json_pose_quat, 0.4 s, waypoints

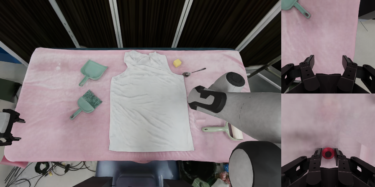R 502 -356 24, -1 1 -100, -100 -4 1, 26. L 315 498 205, 0 0 -100, -100 -4 0, 60. Camera 244 -20 851, 36 2 -93, 3 -100 0
{"right": {"position": [0.502, -0.356, 0.024], "rotation": [0.001, 0.720, -0.694, -0.007], "gripper": 0.026}, "left": {"position": [0.315, 0.498, 0.205], "rotation": [0.002, -0.721, 0.692, 0.000], "gripper": 0.060}}

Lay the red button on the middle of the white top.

{"right": {"position": [0.512, -0.299, 0.073], "rotation": [0.002, 0.718, -0.696, -0.004], "gripper": 0.000}, "left": {"position": [0.316, 0.498, 0.205]}}
